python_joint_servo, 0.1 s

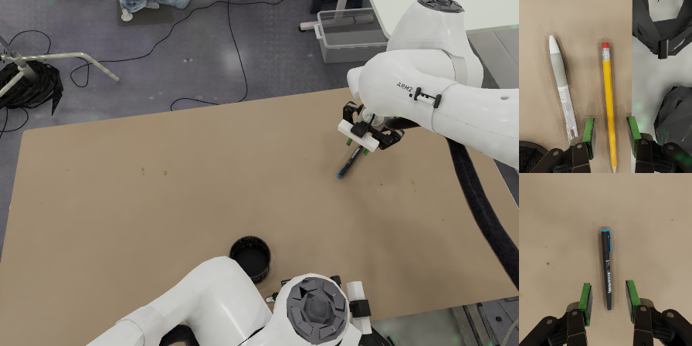R joints 13 17 -7 -107 13 116 -128, 585 -298 72, -12 13 -98, 73 68 0, 37. L joints -45 8 -18 -129 4 136 24, 240 -66 19, -1 0 -100, -100 0 1, 36. Camera 228 -1 752, 43 -7 -90, -16 -99 0
right.servo_j([0.228, 0.290, -0.116, -1.860, 0.221, 2.031, -2.237])
right.gripper.move(0.037)
left.servo_j([-0.782, 0.143, -0.323, -2.246, 0.070, 2.382, 0.417])
left.gripper.move(0.036)

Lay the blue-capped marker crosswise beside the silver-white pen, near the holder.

right.servo_j([0.227, 0.320, -0.114, -1.902, 0.233, 2.105, -2.255])
right.gripper.move(0.036)
left.servo_j([-0.782, 0.142, -0.323, -2.246, 0.070, 2.381, 0.418])
